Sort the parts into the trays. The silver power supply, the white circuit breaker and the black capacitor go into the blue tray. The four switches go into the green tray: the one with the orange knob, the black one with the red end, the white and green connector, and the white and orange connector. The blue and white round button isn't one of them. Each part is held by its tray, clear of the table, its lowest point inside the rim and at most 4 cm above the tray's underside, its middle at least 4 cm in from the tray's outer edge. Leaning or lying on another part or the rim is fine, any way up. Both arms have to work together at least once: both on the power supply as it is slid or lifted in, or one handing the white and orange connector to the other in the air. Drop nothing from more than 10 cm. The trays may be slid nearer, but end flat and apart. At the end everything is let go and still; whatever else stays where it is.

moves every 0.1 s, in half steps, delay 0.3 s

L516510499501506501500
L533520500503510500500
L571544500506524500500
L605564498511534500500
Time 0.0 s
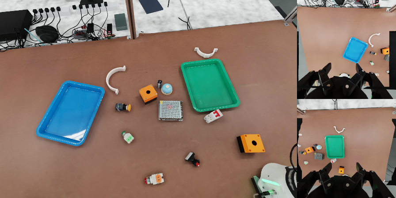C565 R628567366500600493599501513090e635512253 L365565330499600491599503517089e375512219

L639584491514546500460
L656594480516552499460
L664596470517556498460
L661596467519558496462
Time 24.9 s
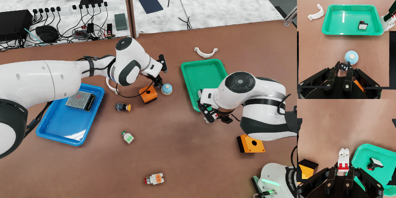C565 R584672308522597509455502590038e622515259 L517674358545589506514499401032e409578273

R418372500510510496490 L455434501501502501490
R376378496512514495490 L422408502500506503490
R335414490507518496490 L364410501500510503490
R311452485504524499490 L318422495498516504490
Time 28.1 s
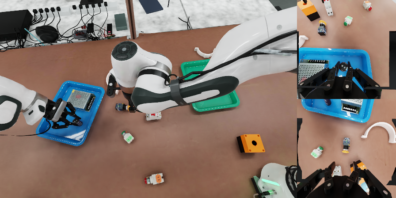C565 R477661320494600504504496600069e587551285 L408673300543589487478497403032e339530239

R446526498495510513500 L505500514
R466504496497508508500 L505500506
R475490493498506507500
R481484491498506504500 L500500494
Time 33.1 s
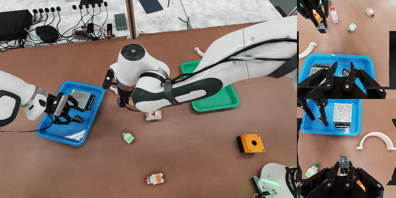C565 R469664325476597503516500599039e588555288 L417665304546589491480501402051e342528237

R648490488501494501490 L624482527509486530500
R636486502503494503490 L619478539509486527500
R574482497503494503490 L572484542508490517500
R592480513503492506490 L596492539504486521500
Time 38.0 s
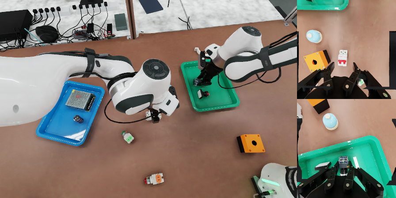C565 R572679360476597503512500599039e641537295 L504663307500600500515500401070e410542255

R498498504
R498496504500500500516 L507512507500506500500
R498496504500500500516 L514524515500514500500
R498496504500500500516 L518544519500514500500
R497496503500500500510 L522562523500514500500
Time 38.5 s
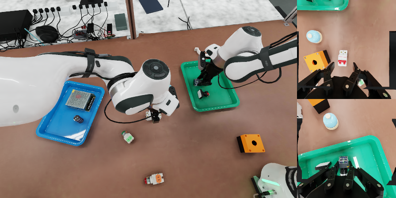C565 R572679360476597502512500599039e641537294 L504663307500600500515500401070e410542255

R499496501 L522572523500512500500
L520574528501510501500
L517564527501510501500
L517552527504508502500
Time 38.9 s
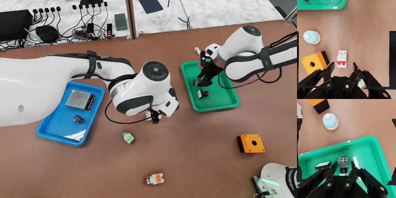C565 R572678361476597503512500599054e641537294 L504666307500600499512499401070e411544256

L516534526504508502460
L512522524506508503460
L511514523506508503460
L509510522506508503460
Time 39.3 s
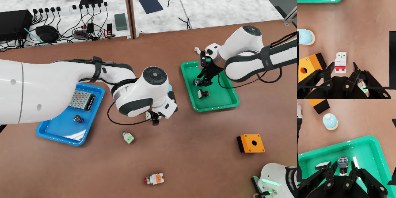C565 R573678361477597503512500599054e641536294 L505674307501600497511497401069e412548258

R497480500 L506512519506508503462
R496458498 L505510517506508503462
R481422485499504501500 L499490517506506503462
R467392471499508499500 L494468517506506503490
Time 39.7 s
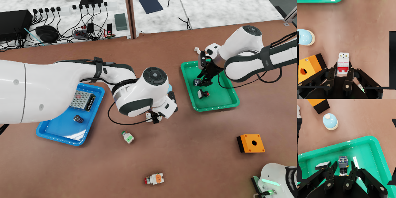C565 R572678361477597503512500599054e641536294 L505674307501600497511497401038e412549259

R432396433499516496518 L450446514506492503490
R402412398499524490518 L405424512504478504490
R376450367498530489517 L346424505504460504490
R359478355498532486500 L303430495503448503490
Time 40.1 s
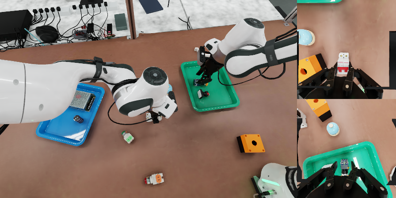C565 R567668360476597503514501599055e639532290 L505673308501600498512498401038e411548258

R355498356496532487500 L278446485503440503490
R357510371499532487500 L270460477503438503490
R363518382499532487500 L273466474503436503490
R361522389499532487500 L280468476504436504490
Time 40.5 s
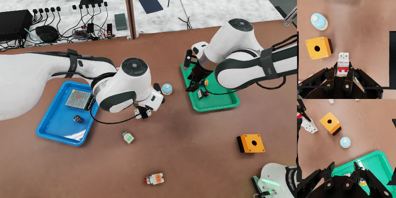C565 R546660341482598503528502596072e628525280 L487665311501600498531498405038e402537254

R356522393498532489500 L284466480504436504490
R348526396496532490500 L290462486506436503490
R339534395495532491500 L291460490507436502490
R334544395492532491500 L294460493507436502490
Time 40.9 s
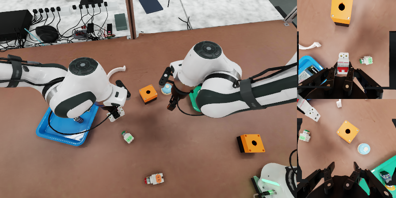C565 R524661318489599505544501590072e614524274 L453663308501600497560497420038e389524242

R331552395490530493500 L296460493508438503490
R328558395489530491500 L301462495507440502490
R343568408490528493500 L326482498507448502490
R357576423492524491500 L347504500506456503490
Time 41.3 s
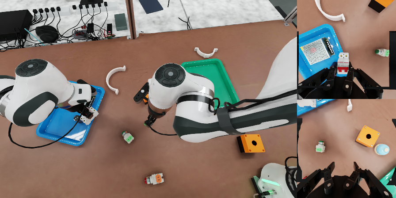C565 R502660298495600505559499581072e601528270 L421662305501600497584497445038e383516230

R395584455495518494500 L400540501504470502490
R428588482496512496500 L446566507503482500490
R460572507497506497500 L484566515503492500490
R481556518 L504566521
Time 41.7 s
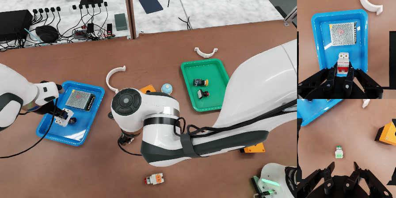C565 R480664281499600501570500572072e586538269 L393661303500600498596500471038e379513222

R489538521 L511554520
R500500500 L500500500500500500490
R500500500500500500500
L500490497
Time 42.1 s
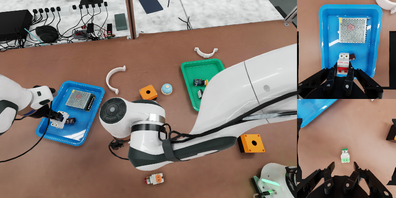C565 R474671278500600499573501568072e579545270 L387666303500600500598501478038e377514225

R504506502 L500490497
R507510502 L500490497e505496490
R507512502 L501490499
R508514503 L501490499
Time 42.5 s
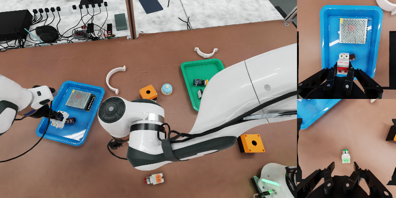C565 R473670278499600499573501568072e579545270 L387666303500600501598501480038e377514225

R507514502 L501490499
R507512502 L501490499
R506512503 L501490499
R504512502 L501490501
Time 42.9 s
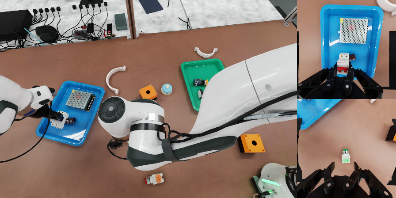C565 R473670278499600499573501568072e579545270 L387666303500600501598500480038e377514225

R503510503 L501490504
R501508504 L501490507
R498506504 L500492508
R496504504 L498494507
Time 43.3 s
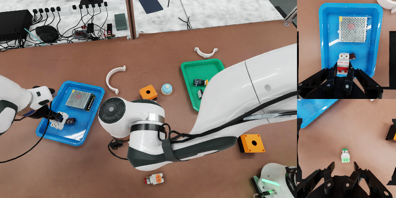C565 R474670278500600499573501568072e579545270 L387666302500600499598500478038e377514224

R494504500 L497498506
R494502500
R493500498
R492500500
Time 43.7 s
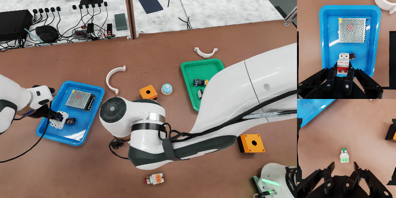C565 R475671278500600499573500568072e580545270 L387665302500600500597500478038e377513223

R494500500
R494500500
hold
hold
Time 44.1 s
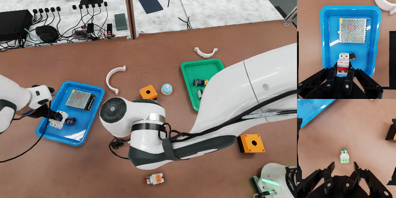C565 R474671278500600499573501568072e579546270 L387665302500600500598501478038e377513223

hold
R498508504 L501500501500500500518
R500518508501498499500 L501500501500500500518
R500526511 L501500501500500500518
R501532516500498497500 L501500501500500500511
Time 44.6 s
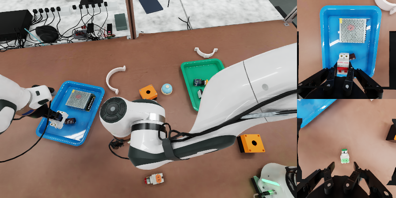C565 R474671278500600499573501568072e579546270 L387665302500600500598501478038e377513223

R500524514
R500516511
R498506507
R500500506
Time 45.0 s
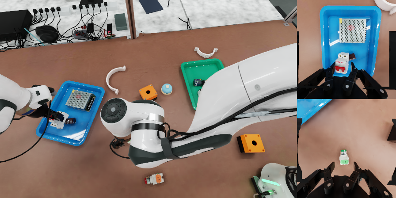C565 R474674279500600499573500568072e578548271 L387665303500600500598501478056e377513223

R501498504
R501498504
R503498503
hold
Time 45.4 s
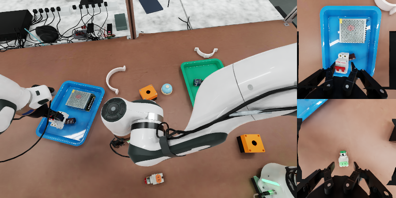C565 R474676280501600498573501568072e578549272 L387664303500600501598501478056e377513223

hold
hold
hold
hold
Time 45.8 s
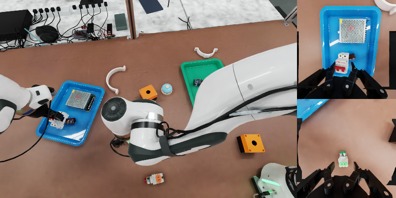C565 R474676280501600499573500569072e578549272 L387664303500600501598501478056e377513223

hold
R503496500
R503498500
R503498500
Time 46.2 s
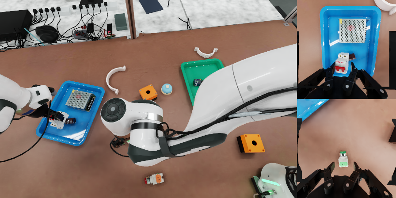C565 R474676280501600499572500569072e577549272 L387664303500600501597501478056e377513223

R503498500
R503498500
R501496499
R503496497
R503496497
R503498497
R503498497
R503498497
R499504496500492500500 L500502500
R493512493500484500500 L500506500499502499500
R489522494500484500500 L500508500
R485532495500486500500 L500510500496504498500
R486540500500492500500 L499510501496504498460
R486546502 L497510503497504500460
R486544505 L496510504499504499460
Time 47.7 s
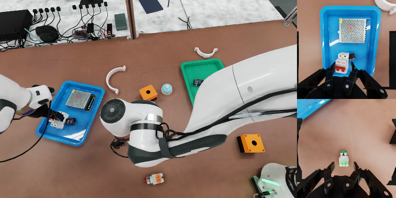C565 R474676280501600499569500573072e577549271 L387665302499600500597501478056e377513223

R484540507 L494510503499504499461
R484530507500496503460 L494510503499504499461
R484524507501496504460 L494510503499504499461
R486518505501496504460 L494508503
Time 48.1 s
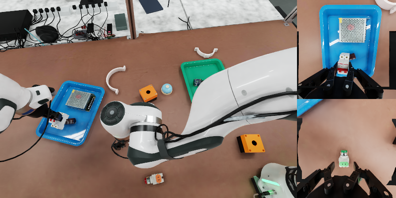C565 R474679279502600499567499574072e576551271 L387664302499600499597501477039e377513223

R488516505501498504460 L494506503
R488516505501498504460 L486498508
R490514504501498504462 L480488513
R496494507501498504462 L463488534
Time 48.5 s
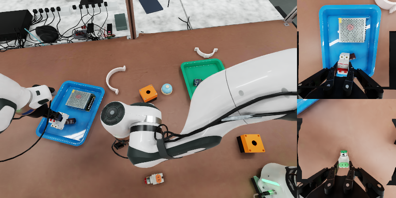C565 R474680279503600499567499574040e576551271 L387664302499600499597501476039e377513223

R498474510501496504462 L451488554
R530452538501492504490 L454510556
R563432564500488503490 L460534551
R610436597499482501490 L475548535
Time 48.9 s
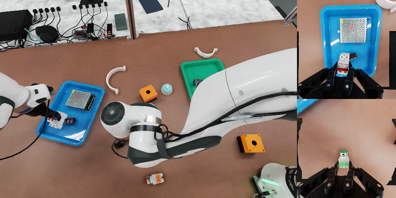C565 R474680279503600499567499574039e576551271 L384663304499600499597500475039e377514224

R646444615497478500490 L485552522
R666462622496476501490 L494540517
R669474619497476503490 L495526515
R663482613497476506490 L494512514504500502517
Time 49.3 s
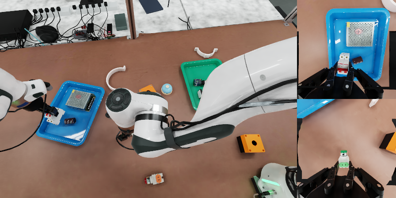C565 R481672290502600501562498578039e582545273 L379667309500600498597499475039e374516230

R658486610497476506490 L494504514506498503517
R651484608497476506490 L494500511506498503517
R646484610497474506490 L495500510504498502511
R643482612498474507490 L494478508
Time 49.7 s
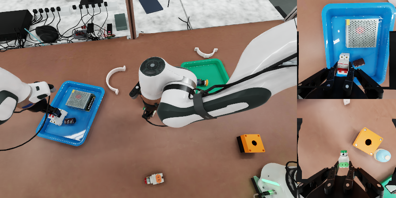C565 R506668312504600500552498585039e597536278 L379671310501600497597498474042e372518235

R642482614498474507490 L494456508
R640482615500474508490 L509424497504500502500
R637482618500474508490 L523396484504506502500
R635484618501476507490 L568398453504520502515
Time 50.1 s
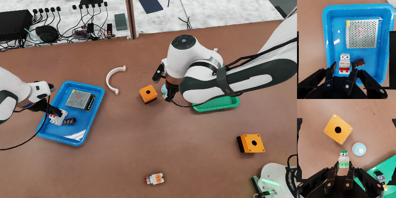C565 R530666332504600499541499591039e609531281 L379671311501600497596499473056e372518234

R635486621500476506490 L604414424504534502515
R633492625500476506490 L639448394504546502514
R631496629500474506490 L656478374504552502500
R619518622498476504490 L659496368503554503500
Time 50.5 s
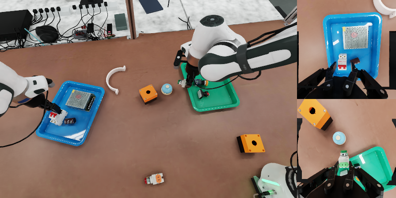C565 R554664351503600499530500595039e619530284 L385661311501600497595498468064e375515227

R605542615497478506490 L654504372506554503500
R569574589497484506490 L653504382507554502500
R542596568497488506490 L652504388508556500500
R511596544498492504490 L651504392507556499500
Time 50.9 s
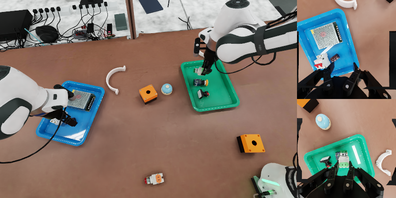C565 R577662369503600501518499598039e627531287 L411659295501600496583497444071e383512216

R493586534501494504490 L651506395507556499500
R488564528503494503490 L652508396506554497500
R488544525504494502490 L658514399506554497500
R491528525506496500490 L666518402503554497500
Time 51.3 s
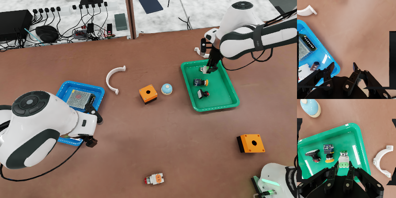C565 R586672376502600498514502599039e631537294 L437660278499600496563498422071e388512212

R492520524507496502490 L676522404502552496500
R494518522507496502490 L686526403497552494500
R494518520506496500490 L689528400495550494500
R495518518506496500490 L686532397492550497500
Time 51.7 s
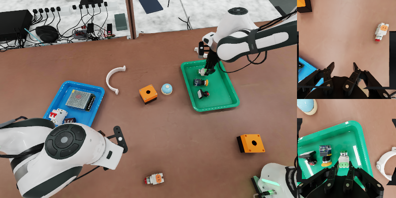C565 R585676377501600497513503599039e631540297 L459661262498600501535501406071e393513213

R495518518506496500490 L685534399493550498500
R494518517 L666542411494544500500
R494516511 L647550426497538500500
R494510508 L605558451497526500500
